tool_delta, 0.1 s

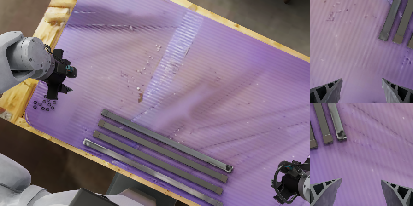R 350 1058 -9, -19 97 18, 69 0 72, 41. L -256 1059 261, 25 97 -2, -7 0 -100, 41. Camera 1247, 0 98 19, 100 0 0

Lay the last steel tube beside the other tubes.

done
